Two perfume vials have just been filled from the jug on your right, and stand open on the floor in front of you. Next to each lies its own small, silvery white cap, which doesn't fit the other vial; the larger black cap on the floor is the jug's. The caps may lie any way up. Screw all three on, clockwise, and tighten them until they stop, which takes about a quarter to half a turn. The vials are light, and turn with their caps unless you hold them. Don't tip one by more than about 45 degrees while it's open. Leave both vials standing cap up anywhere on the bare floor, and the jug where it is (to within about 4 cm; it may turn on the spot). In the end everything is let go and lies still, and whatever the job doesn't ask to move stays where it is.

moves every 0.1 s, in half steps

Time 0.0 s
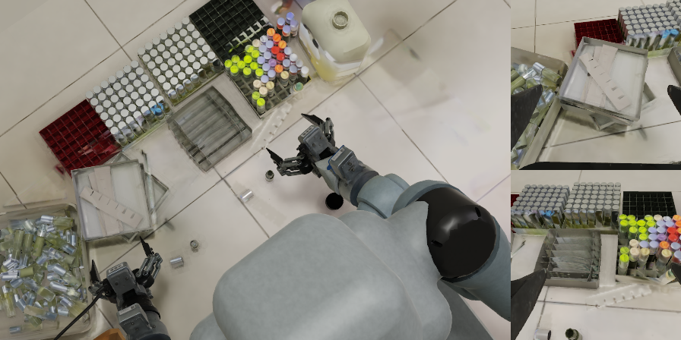C581 R516859328443560557572501570101e623781230 L432856269462556574590502544102e499782137

R496508492506486487492 L505514496497492483489
R489518485512474476492 L513528492494482467489
R479524478519462467482 L513532495493474454475
R475530473521452459486 L517540493491470443481e501538533
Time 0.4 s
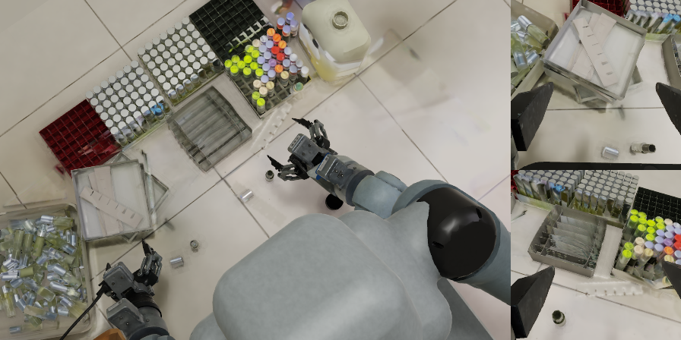C581 R514863324445566551552480583087e627782240 L436864266471570565579479558081e503786142

R475534470521450456478 L511534495494472449476e487536530
R475534470524450456484 L506530495493478458485
R473534469523450457478 L507532493493478461480
R474534467521450456485 L505530493494478464487
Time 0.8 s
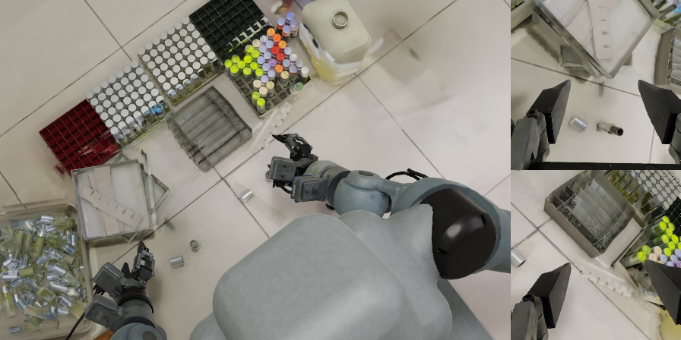C581 R510871318452576544508454588061e629786259 L439870265486580558556458572056e498793147

R475530473520454461481 L511540488489478460481e408514489
R476526476517458465488e459544479 L515544489487476456487e422520507
R482532473507468469487 L512546489479474461492
R483532476502476472492 L512548489472470466500
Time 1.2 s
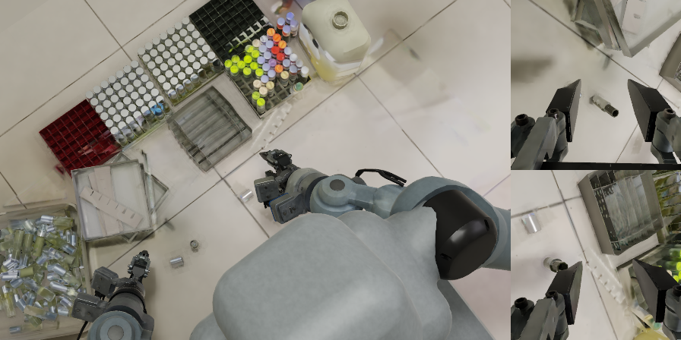C581 R507876313460582540473448581045e623793262 L443878262501588547530455584041e486797149

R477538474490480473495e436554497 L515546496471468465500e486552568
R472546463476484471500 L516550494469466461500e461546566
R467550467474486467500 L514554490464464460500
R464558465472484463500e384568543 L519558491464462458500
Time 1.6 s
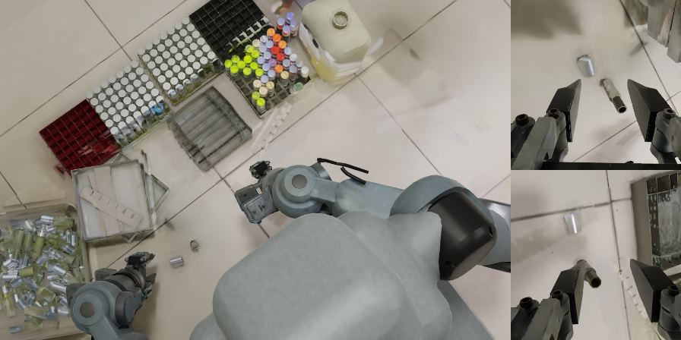C581 R502887304479596520450472582040e605805267 L448889259520595524492477597040e482808165

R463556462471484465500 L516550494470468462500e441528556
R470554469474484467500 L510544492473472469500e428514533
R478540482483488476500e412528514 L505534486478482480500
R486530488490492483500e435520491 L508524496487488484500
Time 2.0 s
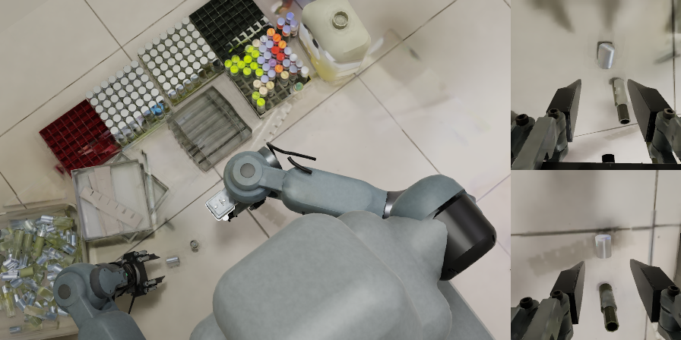C581 R496897298498600502438497579040e586814274 L450897258536592514472497596040e473812174

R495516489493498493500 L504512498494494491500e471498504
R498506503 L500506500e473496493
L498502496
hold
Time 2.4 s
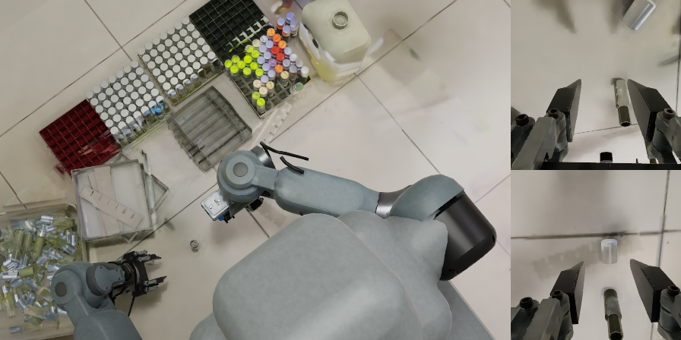C581 R496898297500600501438500578040e583815273 L451898258538592513470499595040e470811174

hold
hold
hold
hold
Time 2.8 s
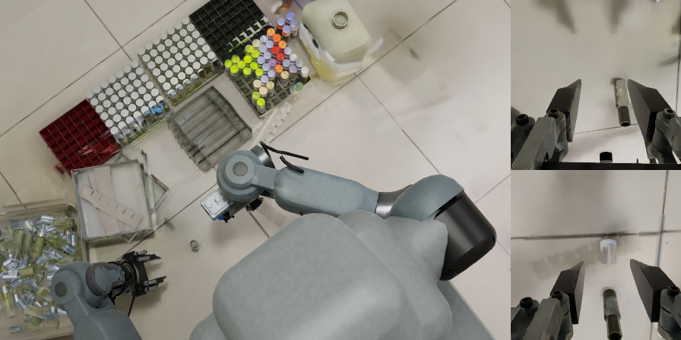C581 R496898297500600501438500578040e583815273 L451898258538592513470499595040e470811174

hold
L485504504502510518500
L471506507504522537500
L468502511507534553500e473476454
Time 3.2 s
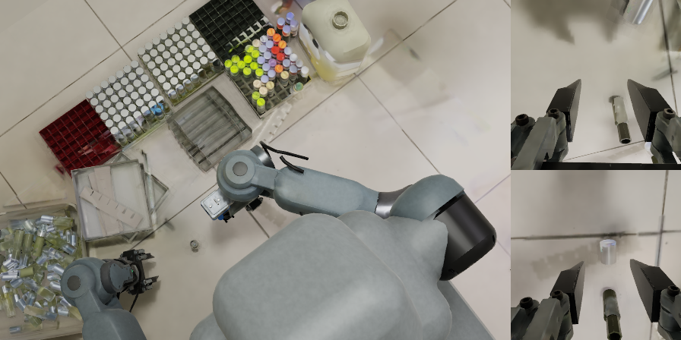C581 R496898297500600501438500578040e582815273 L445899259520597511481493598040e469810171

L459504513509540565500e469472447
L472502512507538556500
L485504511506532543500
L487502505504524532500
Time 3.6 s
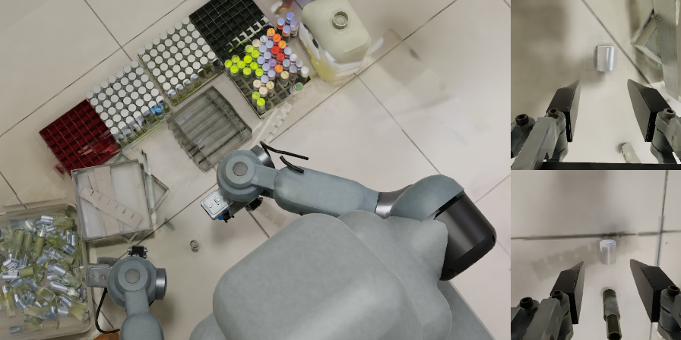C581 R496898297500600501438500578040e582815273 L436900261484598515509486599040e465806163

L494502501502516521500
L500500503502508511500
L504500501
hold
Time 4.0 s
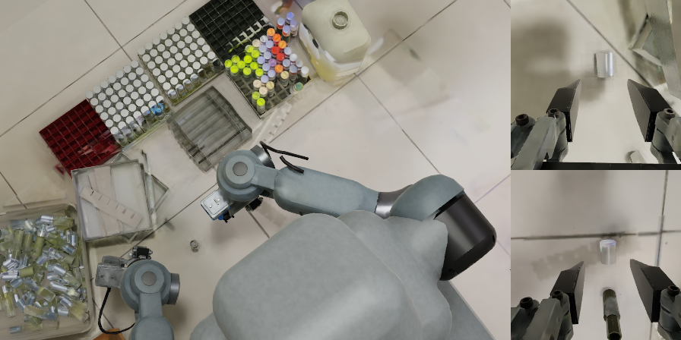C581 R496898297500600501438500578040e582815273 L435901261478596517515487598040e464805162

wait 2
R504524505503498495500 L497518505500494500493
R506546509507496490500 L493538510501488498493
R508554506508496489500 L491544509500490497493
R508548503507496490500e474506482 L489540505498494499500
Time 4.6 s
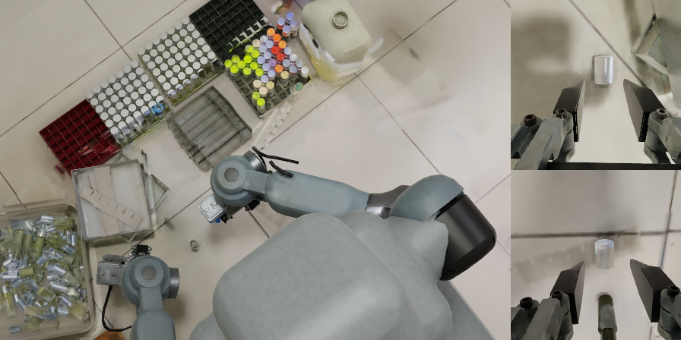C581 R496906299505600506436499577040e579815273 L434907263477596516510486599033e466807165

R508542503503498495500e480504479 L490534508
R508540499 L492534504
R513534499500502497495 L493526503
R508526496500500497495 L496520502
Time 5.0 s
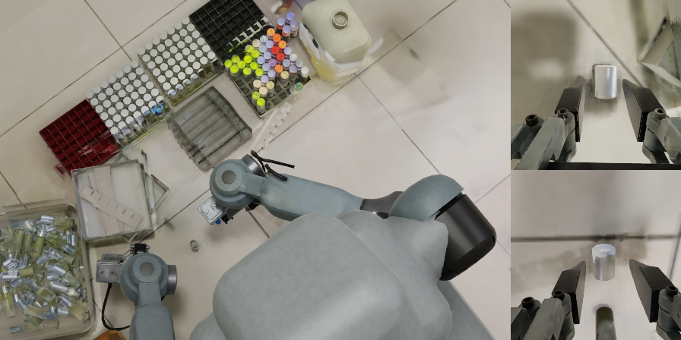C581 R497913300507600507436499577038e576816270 L433913264477596516509486599032e466809168

R505514496 L498510503
R504504498 L500504503
hold
hold
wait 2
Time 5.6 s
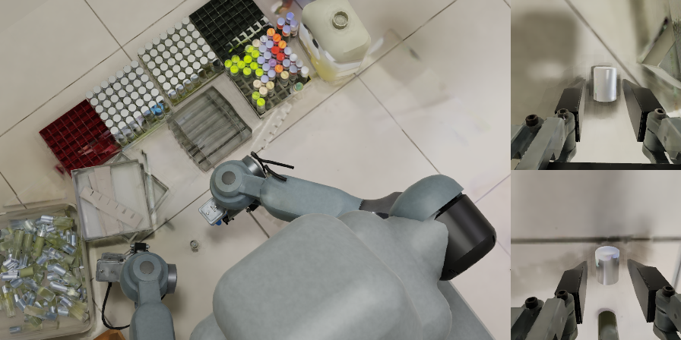C581 R497914300507600507436500577036e576816270 L433914264477596515509486599032e466809169

R501500498500500500471 L500502500500498500475
R501500498500500500471 L500502500500500500475
R501502498500500500482 L500500500500500500485
R501502498498500499490 L498500499500500500489
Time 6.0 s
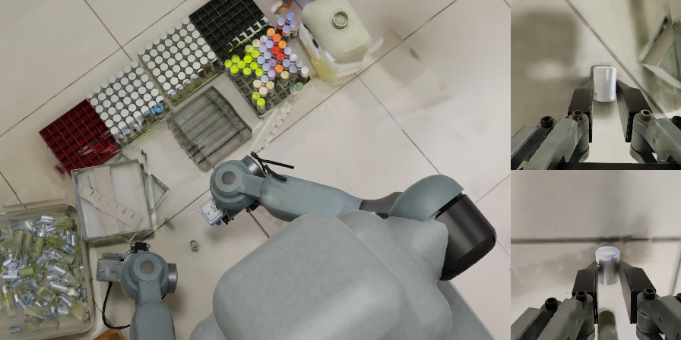C581 R497914300507600507436499577018e576816270 L433914264477596515509486599019e466809169

R501502498498500499490 L498500499500500500489
R500502500500500500490 L498500499500500500489
R500472500499508512490 L512478494499496502490
R498442499498514523490 L525456488497494500490
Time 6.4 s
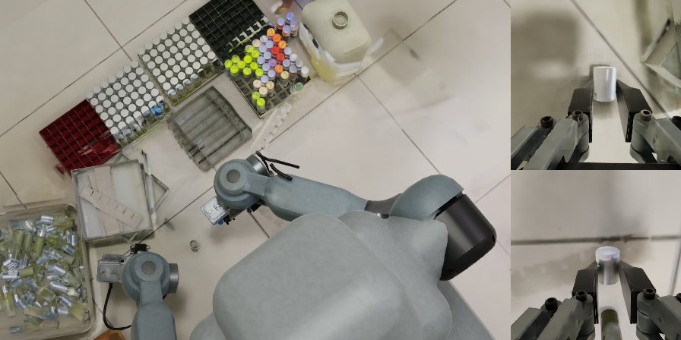C581 R497911299502600505438497579018e580815268 L434911263476596513507488599019e468809169

R498404503499520536490 L553466491494476498490
R492378504500526546490 L569486492488458499490
R514390522498530552490e603454406 L576500492488460496490
R534410536493530556490e602440400 L566504490489466495490e532514535
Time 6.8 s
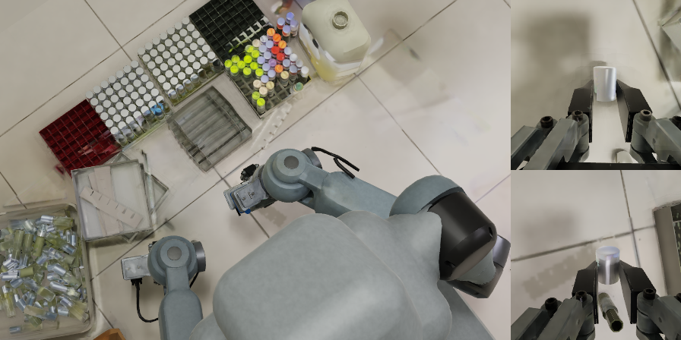C581 R496892300473596505454483587018e597809256 L445908261475597501484495599019e478812173

R572456558487532554490 L543510491490472498490e505510528
R587486571485530553490 L530512499493480500490
R600512573485528546490e563452480 L520516499496490499490
R595518566486526541490e547466503 L514520498
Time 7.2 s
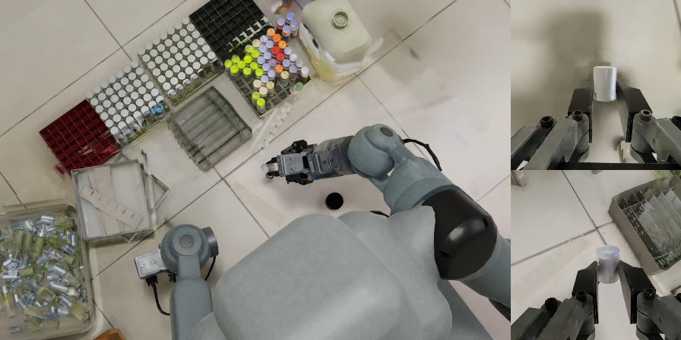C581 R511885313433574504484481597018e613798245 L451911259477597492469501595019e480813178

R580532553485522539490 L506520499e470500498
R565542540485520536490 L506518499e461500500
R545560527485516529490 L497510500502502501514
R529572518484510526490 L502504501500500500514
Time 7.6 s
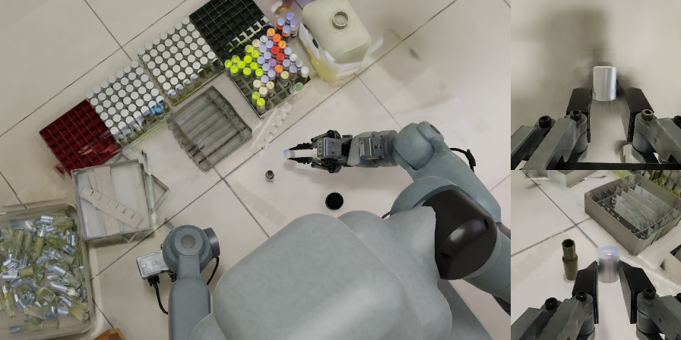C581 R521892321416554506500489599018e613799249 L452914259477597492469500595024e475813178

R514570508485508521490e469534554 L501502498505500482511
R508570503489506516490e468530553 L503502500512500462500e447486471
R502558497490504515490 L485496497517498455500e435482464
R503550500489504512490 L483494503519500452500
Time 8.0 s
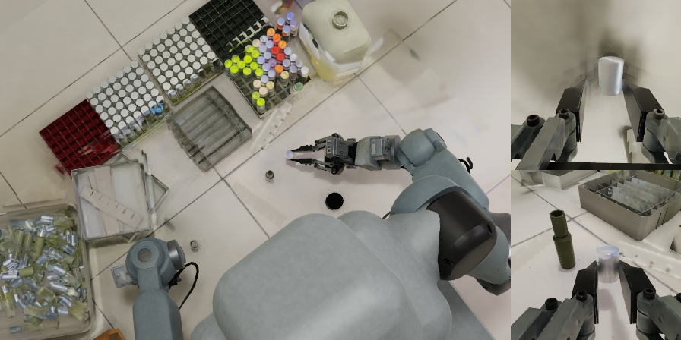C581 R522903321410543506505497600018e606805258 L455914259507600502470501595031e467811174

R501540498493502507490 L484496501519498452500
R500530500497502505490 L483500496515498454500
R498522499 L486504492509498467500
R498520499 L487506494505498479500
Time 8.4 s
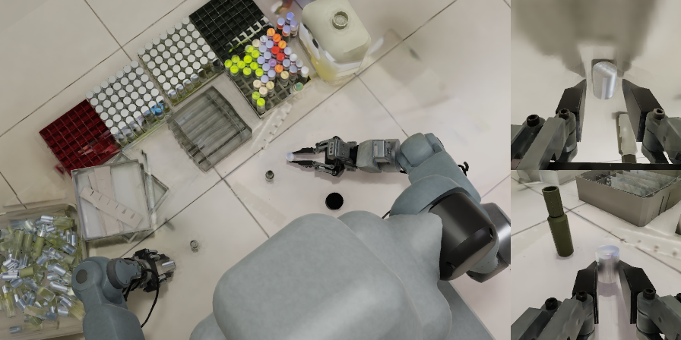C581 R523909321409540506507499600018e601808263 L453913260536593512469500595031e460809173

R497516498 L498504496502498490500
R497514498 L493502495e476492496
R497508498499500502520 Le475490494
R497502500500500500520
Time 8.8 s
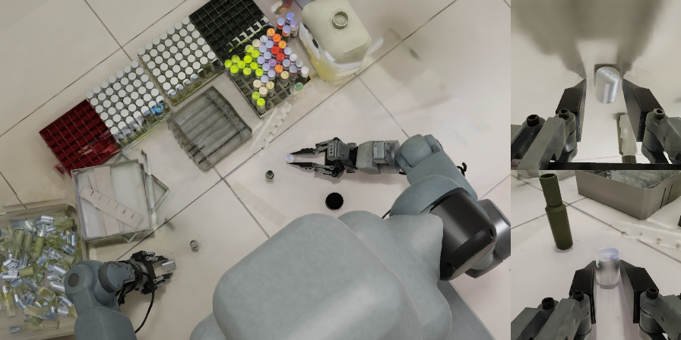C581 R523911321408540507507500600027e599809265 L453914259538592512468500595031e456808173

R496500499500500500515
R496500499500498500505
hold
Le488496499
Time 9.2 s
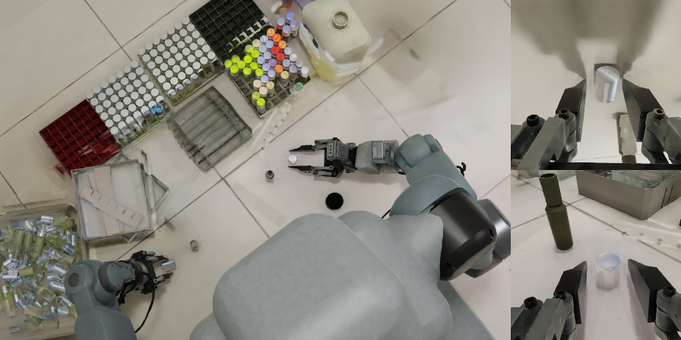C581 R523912321408540506507500600037e599809265 L453914259538592513468500595031e456808173

Le488496499
hold
hold
hold
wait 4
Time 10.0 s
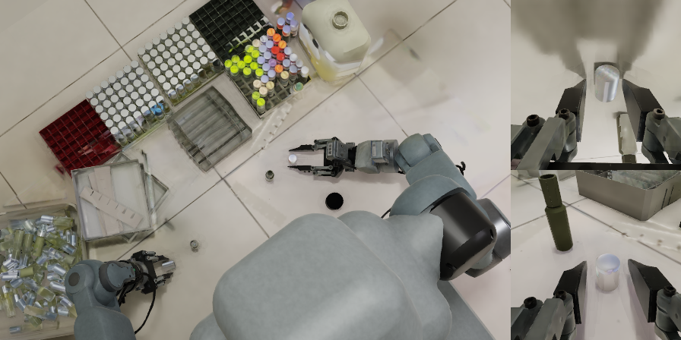C581 R522911321408540506506500600037e600809265 L453914259538592512468500595031e455808173

R500482500 L500500500500500500476
R500464500500496500500 L500500500500500500476
R502440501500494500500 L500502500500500500484
R500424503501494498500 L500502500500500500490
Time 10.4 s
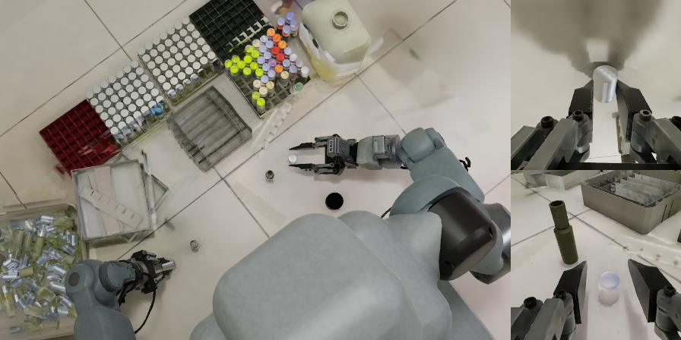C581 R522904321409541503503501600037e605806262 L453914259538592513468500595018e455808172

R490416493503490500500 L500502500500500500490e485494497
R480414486503488500500 L501502498500500500490e482494497
R461424472503476500500 L500492497514516505490
R445432459502464501500 L502480501527530507490
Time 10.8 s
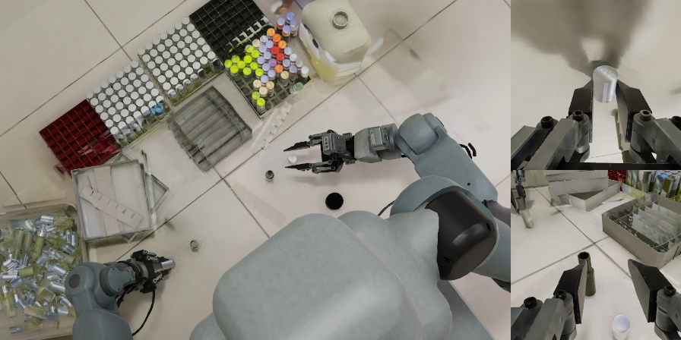C581 R518889316410542490489500599037e612802260 L452913260537591517476492597018e452805169

R432456450502460501500 L503468495538544512490
R427474447503458500500 L506460499549554514490
R424488442500458500500 L512460494549554514490
R423492446502462501500 L515464493547550513490
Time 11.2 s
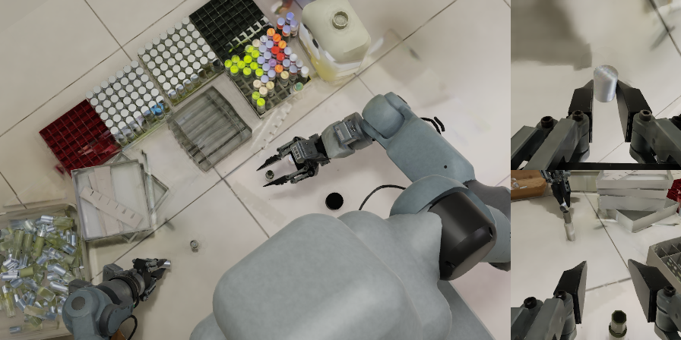C581 R503884304417543464459500591037e608804269 L452905261536587535515458589018e446796158

R424498444500464500500e461518563 L517478493542546520490e440438460
R425498440498462499500e456516569 L516492491538542526490e435438471
R429508441500458500500 L522498489540544530490
R428516442500458500500 L525500493543544533490
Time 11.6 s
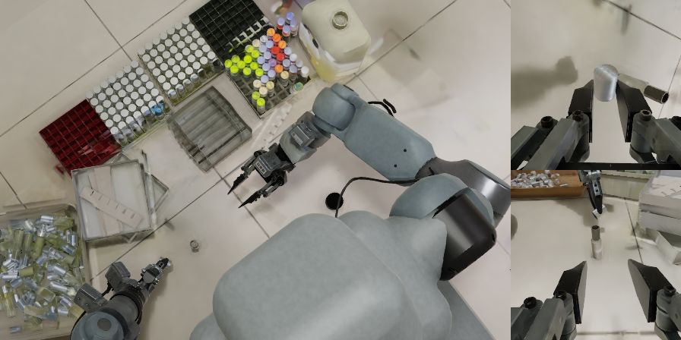C581 R489885292432543441435500576037e596809282 L452903261530581551553442561018e437786152

R433528449500464500500 L525504486545546534490
R439538458499470502500e415510565 L522506486546546535490
R456546465497478500500e425502565 L518512481542544534490
R469552471498482499500 L515512481540544533490
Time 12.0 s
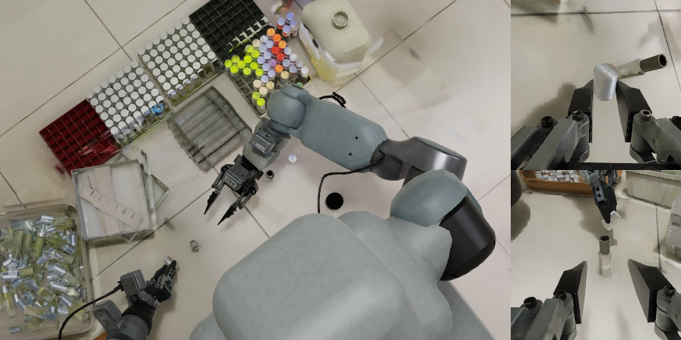C581 R477893283445542428421499561037e579811293 L456903261529568567583447517018e435784150

R477546477497488500500 L509512484538540534490
R481538485497490500500 L505514489536534532490
R491530491498494499500e459492535 L510516490531528532490
R492522494498496499500e473488535 L505520489529520532490
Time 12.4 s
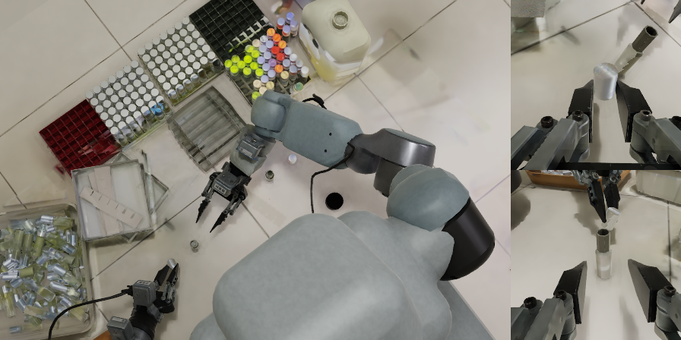C581 R473899280449541424417499556037e568811298 L456905260530556577595472484018e436786153

R503516495 L504516491524516529490
R500504497 L505518489519516525490
L500512493518514520490
R496498499e503492517 L502512494515510518490e523520506
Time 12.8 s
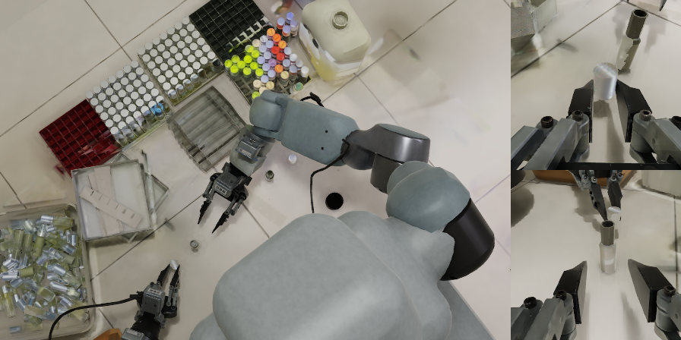C581 R474901280450541424416500555037e566810300 L457907260528549582595494471018e440790155

Re503492519 L500512493510508514490e524516504
L501510491509504509490
L500514490
L503518492
